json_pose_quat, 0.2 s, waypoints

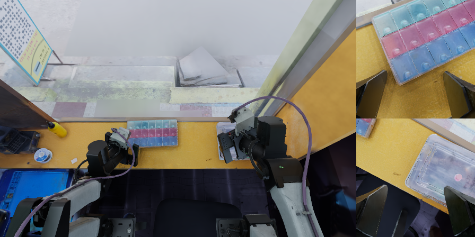R 272 -194 181, 65 34 -68, 46 -89 0, 87. L 307 189 36, 79 -36 -50, -41 -91 1, 87. Camera 33 -19 844, 44 1 -90, 0 -100 -1
{"right": {"position": [0.272, -0.194, 0.181], "rotation": [0.094, -0.891, -0.219, -0.386], "gripper": 0.087}, "left": {"position": [0.307, 0.189, 0.036], "rotation": [0.110, 0.847, -0.180, 0.488], "gripper": 0.087}}

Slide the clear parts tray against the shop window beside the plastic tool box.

{"right": {"position": [0.272, -0.194, 0.182], "rotation": [0.095, -0.891, -0.219, -0.386]}, "left": {"position": [0.327, 0.179, 0.041], "rotation": [0.101, 0.834, -0.172, 0.515]}}
